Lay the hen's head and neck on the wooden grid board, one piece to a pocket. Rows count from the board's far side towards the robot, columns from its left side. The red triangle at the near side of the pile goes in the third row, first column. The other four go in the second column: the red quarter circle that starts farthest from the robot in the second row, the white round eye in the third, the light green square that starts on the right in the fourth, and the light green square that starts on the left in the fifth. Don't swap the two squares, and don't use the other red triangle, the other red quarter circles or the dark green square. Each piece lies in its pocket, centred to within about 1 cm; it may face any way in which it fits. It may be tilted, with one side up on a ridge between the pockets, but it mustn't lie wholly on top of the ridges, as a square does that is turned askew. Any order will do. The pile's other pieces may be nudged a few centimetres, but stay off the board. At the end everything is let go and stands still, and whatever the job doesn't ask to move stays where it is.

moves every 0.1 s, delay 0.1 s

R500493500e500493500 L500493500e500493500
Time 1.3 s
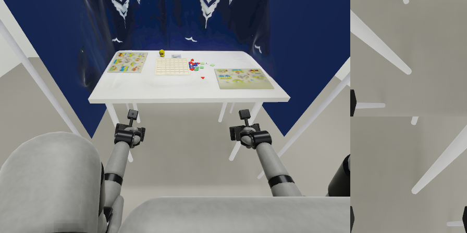C545 R585659381511567573598482502089e573604264 L443661381484569571597525498090e454604266

R500486501e500486500 L502487500e500486500
R500480501e500480501 L502482500e500481500
R500478501e500478501 L501480500e500479500
R500477501e500478501 L502480500e500479500
R500477501e500478501 L501479500e500479500
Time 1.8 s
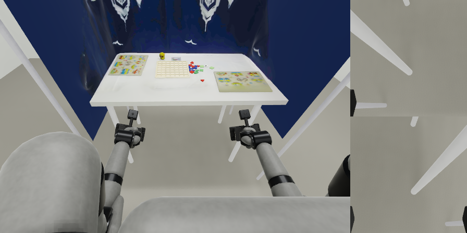C545 R585656385510567573598482503089e574602268 L442658384483569571597525499090e455601269

R500478501e500478501 L501479500e500479500
R500478501e500478501 L501480500e500478500
R500478501e500478501 L501479500e500478500
R500477501e500478501 L501479500e500479500
R500477501e500478501 L501480500e500479500
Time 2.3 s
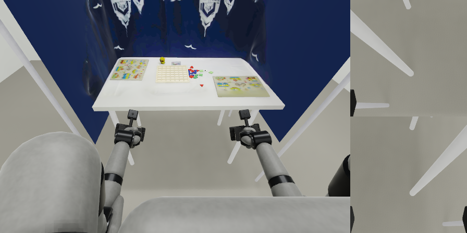C546 R586659381510567573598482502089e575605264 L443661379483569571597525498090e455604264

R500478501e500478501 L501480500e500479500
R500478501e500478501 L502479500e500479500
R500478501e500478501 L502479500e500479500
R500478501e500478501 L501479500e500479500
R500478501e500478501 L501479500e500478500
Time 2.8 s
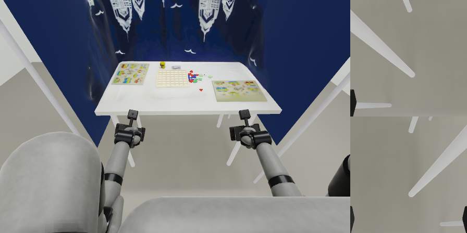C545 R584660383511567573598482502089e573605266 L442662382484569571597525498090e453605267

R500477501e500478501 L501479500e500478500
R500478501e500478500 L501479500e500479500
R500478501e500478500 L501480500e500479500
R500478501e500478500 L501479500e500479500
R500478500e500478500 L501479500e500478500
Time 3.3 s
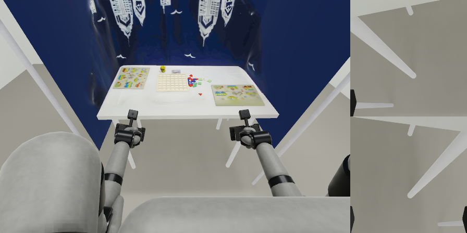C545 R585657382511567573598482501089e573602265 L442658382484569571597525497090e453601267

R500478500e500478500 L502479500e500478500
R500478501e500478500 L501479500e500479500
R500478501e500478501 L501480500e500479500
R500478501e500478500 L501480500e500479500
R500478500e500478500 L501479500e500479500
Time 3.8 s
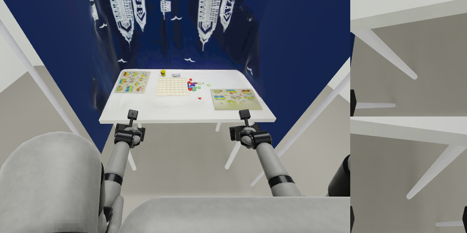C546 R588658382511567573598482502089e577603265 L445660381483569571597525498090e457603266

R500478500e500478500 L501479500e500479500
R500484500e500484500 L502486500e500485500
R500491501e500491500 L502493500e500492500
R500497501e500497501 L501498500e500497500
Re500498500 Le500498500
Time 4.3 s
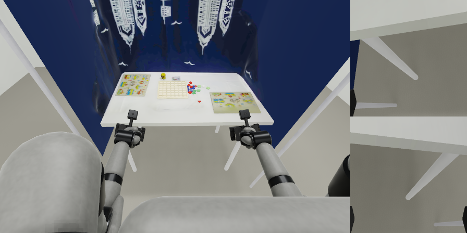C546 R586661381511567573598482502089e575606264 L444663380483569571597525498090e456606265

Re500498500 Le501498500
Re500498500 Le501499500
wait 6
R501498500
hold
hold
B505501499
B510502499
B514502500
B517503500
B518504500
B519504500
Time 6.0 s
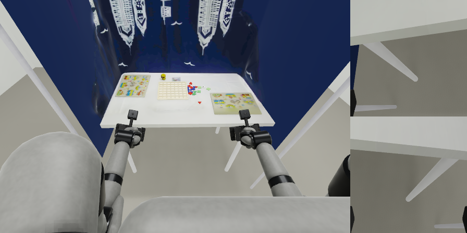C545 R588656378511567573598482502089e576602261 L445658378484569571597525498090e457601263

B519504500
B519504500
B519504500
B519504500
B519504500
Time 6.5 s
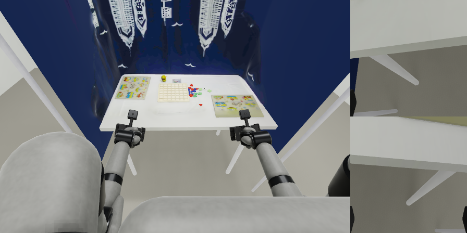C545 R586658384511567573598482502089e574604267 L443660384484569571597525498090e454603269

B519504500
B519504500
B519504500
B519504500
B518504500
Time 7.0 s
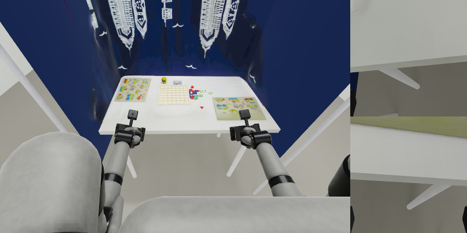C545 R586660386511567573598482502089e574606269 L443662385484569571597525498090e454605270

B518504500
B519504500
B519504500
B519504500
B519504500
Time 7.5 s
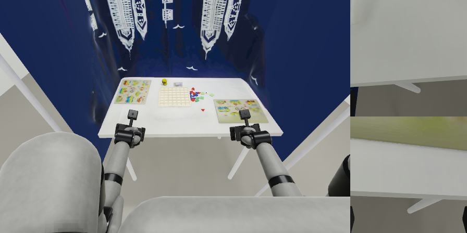C545 R593657382511567573598482501089e580602266 L450659383484569571597525497090e460602268

B519504500
B519504500
B519504500
B519504500
B518504500
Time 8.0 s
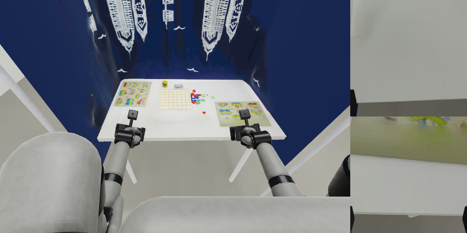C545 R586660383511567573598482502089e575605265 L444662382484569571597525498090e455605267

B518504500
B518504500
B519504500
B519504500
B519504500
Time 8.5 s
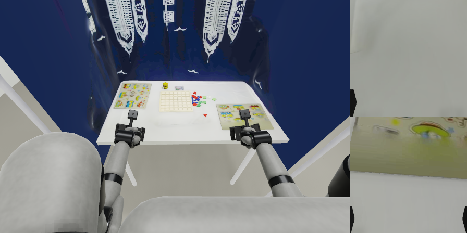C546 R581661384510567573598482503089e570606267 L439663383483569570597525498090e451606268

B519504500
B519504500
B519504500
B519504500
B519504500
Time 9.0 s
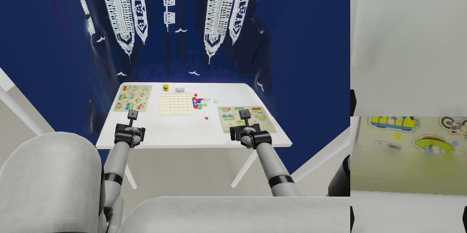C546 R585659383512567573598482501089e572605266 L443661384485569571597525496090e452604269

B519504500
B519504500
B519504500
B519504500
B519504500
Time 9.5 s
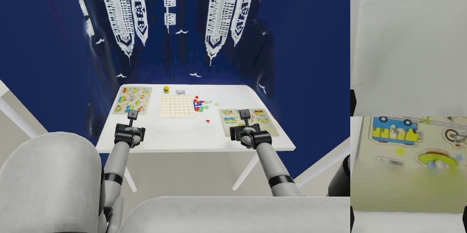C545 R586660380511567573598482501089e573605263 L443662381484569571597525497090e454605265

B518504500
B518504500
B518504500
B519504500
B519504500
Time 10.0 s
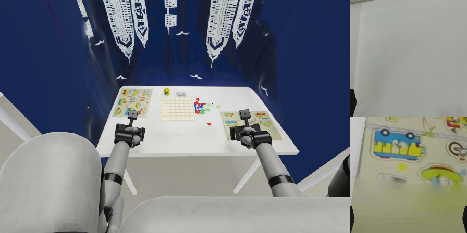C545 R587658383511567573598482501089e575603266 L445660383484569571597525497090e455603268

B519504500
B519504500
B519504500
B519504500
B519504500
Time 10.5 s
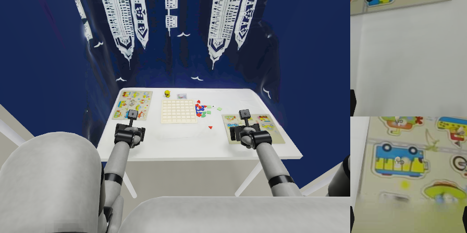C545 R585655383510567573598482503089e575600266 L442657381483569570597525499090e455600266

B519504500
B519504500
B519504500
B519504500
B519504500
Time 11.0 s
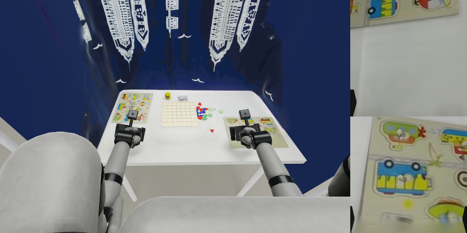C545 R587658386510567573598482503089e576604268 L444660383483569570597525499090e457603268

B518504500
B518504500
B518504500
B519504500
B519504500
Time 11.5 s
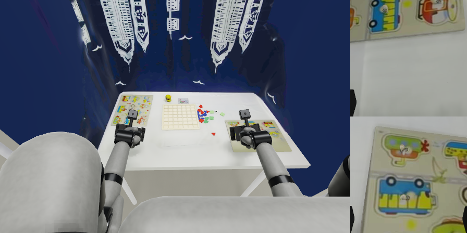C546 R588659382511567573598482502089e577605265 L445661381484569571597525498090e457604266

B519504500
B519504500
B519504500
B519504500
B519504500
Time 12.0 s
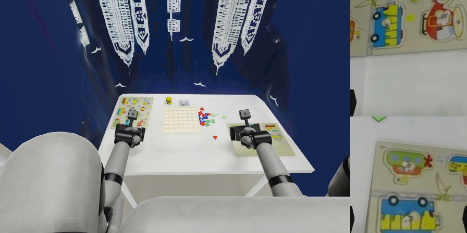C546 R584660383511567573598482502089e573606266 L441662382483569571597525498090e453605267

B519504500
B519504500
B519504500
B519504500
B519504500
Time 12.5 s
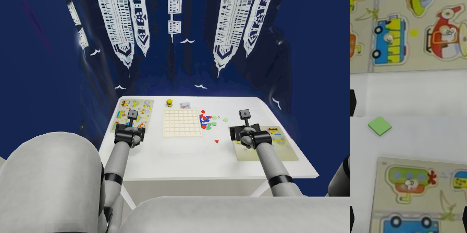C545 R586658383511567573598482502089e574604266 L443660382484569571597525498090e454603267

B518504500
B518504500
B518504500
B519504500
B519504500
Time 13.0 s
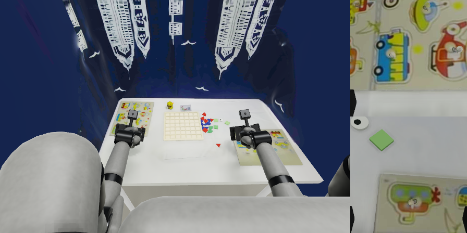C545 R589655383512567573598482501089e576600266 L446657384484569571597525497090e456600269

B519504500
B519504500
B519504500
B519504500
B519504500
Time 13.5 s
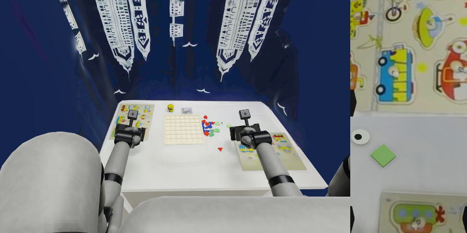C546 R587661385510567573598482503089e577606268 L445663383483569570597525499090e457606268

B519504500
B519504500
B519504500
B519504500
B519504500
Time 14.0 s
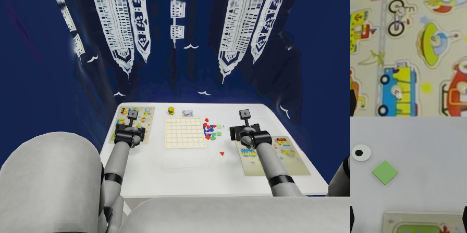C545 R589657383511567573598482502089e578603266 L447659383484569571597525498090e458602267

B518504500
B518504500
B518504500
B519504500
B519504500
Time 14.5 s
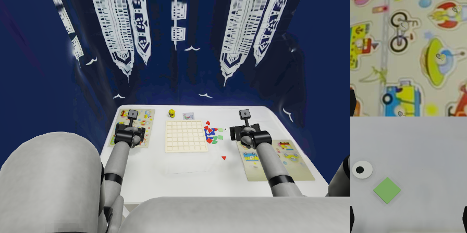C546 R585661386511567573598482502089e574606269 L442663385484569571597525498090e454606270

B519504500
B519504500
B519504500
B519504500
B519504500
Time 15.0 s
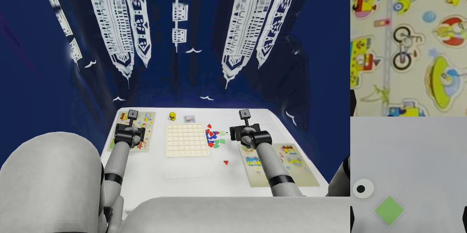C545 R583656384511567573598482502089e571601267 L440658383484569571597525498090e452601268

B519504500
B519504500
B519504500
B519504500
B519504500
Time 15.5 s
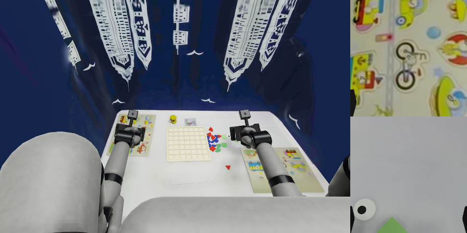C545 R588660384510567573598482503089e577606267 L445663383483569570597525498090e457606268

B519504500
B518504500
B518504500
B518504500
B519504500
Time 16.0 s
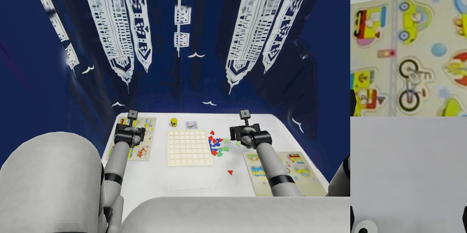C546 R584656383511567573598482502089e572602266 L442658383484569571597525497090e453601268

B519504500
B519504500
B519504500
B519504500
B519504500
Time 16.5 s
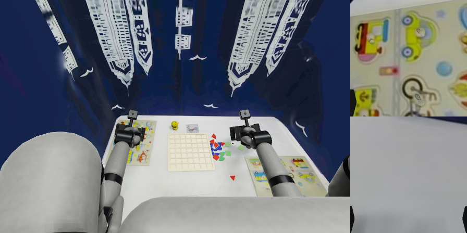C546 R583657379511567573598482502089e571603262 L440659379484569571597525498090e452602263

B519504500
B519504500
B519504500
B518504500
B518504500
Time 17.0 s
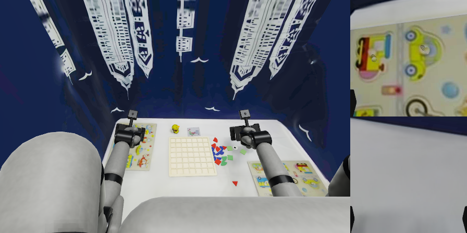C545 R589656383511567573598482502089e577601266 L446658383484569571597525498090e457601268

B518504500
B519504500
B519504500
B514504500
B509503500
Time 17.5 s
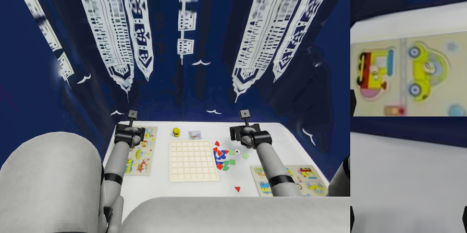C546 R585658382511567573598482502089e574604265 L443661382484569571597525498090e454603267

hold
hold
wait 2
R499495500499498499500
R499492499497496498500
R496486497495490497500
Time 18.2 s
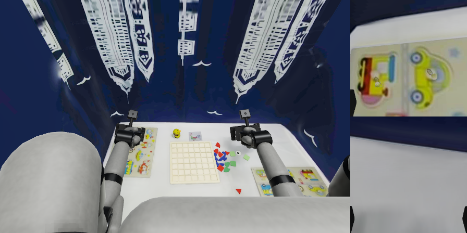C545 R587656384510568573598481504089e578601267 L444659383483569570597525498090e456602268

R495480495493486496500
R494475489491483493500
R491474484489480492500
R486473477488477491500
R486472472486476490500
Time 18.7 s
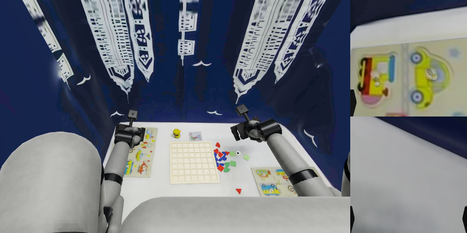C545 R581646378497578562590475535089e592594266 L444659383483569570597525498090e456602268

R483473469485474490500
R484472468485473490500
R485473467485473489500
R486474468486473488500
R489475473487474489500
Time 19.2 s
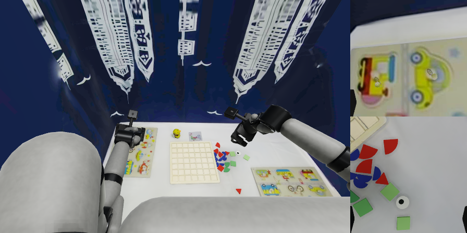C545 R569635360487594533557480580089e610571271 L444659383483569570597525498090e456602268

R490476477488475489500
R490477483490477490500
R489480485490479492500
R493484489492483493500
R495488492493485494500
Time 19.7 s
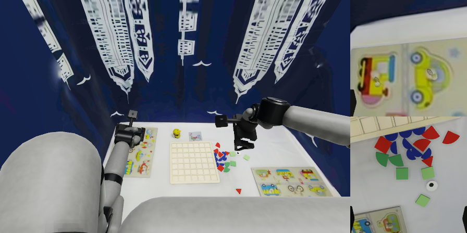C545 R561627346494600506516495599089e613550278 L444659383483569570597525498090e456602268

R495492494495489496500
R495493497497493497500
R497496499499497499500
R498498501
hold
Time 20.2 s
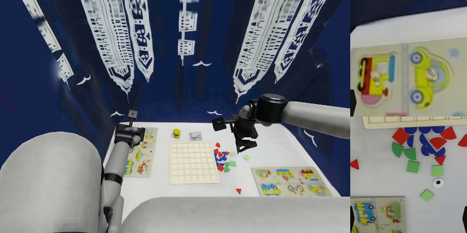C545 R560625343500600499502501600089e612544280 L444659383483569570597525498090e456602268

R499499502
R499499502
hold
R501505495
R503511490
R507524478500500500460
R510534468499499499460
R514547456498499499460
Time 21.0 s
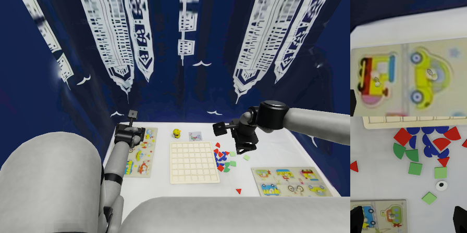C545 R561630339499600500501500600063e614546278 L444659383483569570597525498090e456602268

R515553454499499500479
R515555453499500500494
R515553455
R513544466
R510537474
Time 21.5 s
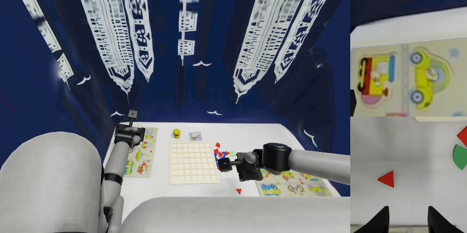C545 R567655318499600500500500600031e616554269 L444659383483569570597525498090e456602268

R505526486
R501519492
R498511498
R498507501
R500503502
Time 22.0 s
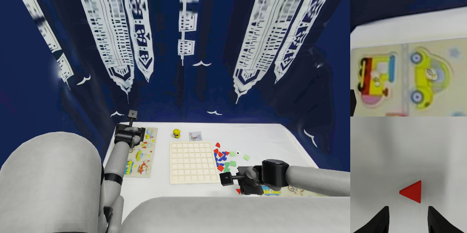C545 R569666312500600498501502600031e616559266 L444659383483569570597525498090e456602268

hold
hold
hold
R499504501
R499508500
R498511499
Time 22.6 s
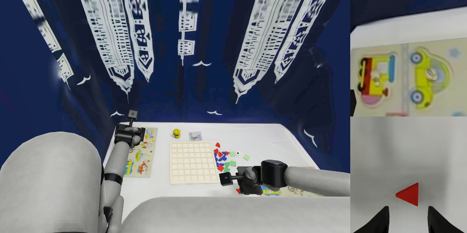C545 R569668313500600499501501600031e615561267 L444659383483569570597525498090e456602268

R498511499500499500500
R498509500
R499507500
R500504500
R500502500
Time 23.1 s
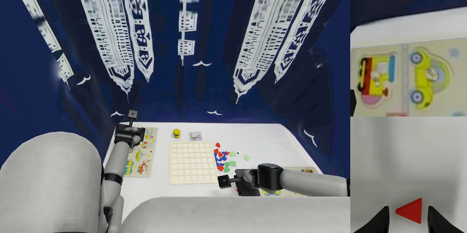C545 R569673313500600499500501600031e614564267 L444659383483569570597525498090e456602268

R499501501500500500483
R500500501500500500483
R500499500500500500493
hold
hold
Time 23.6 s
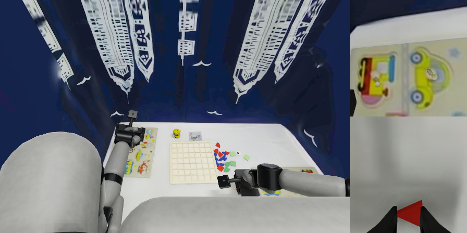C545 R569673313500600499500501600018e613565267 L444659383483569570597525498090e456602268

hold
R500499500500500500506
R501500500
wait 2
R500492500
R500484500
R489475507
R481471514
R460473526
R444478535
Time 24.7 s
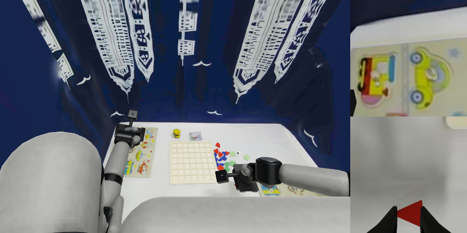C545 R564665316501600499501501600018e612563270 L444659383483569570597525498090e456602268

R434484539501498502500
R436488539
R436492538
R434494540
R433497539500498501500
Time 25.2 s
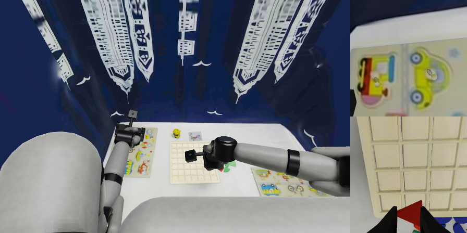C545 R534660335500600499500501600018e593573286 L444659383483569570597525498090e456602268

R434499538
R438502536
R441504533
R454509522
R464512514
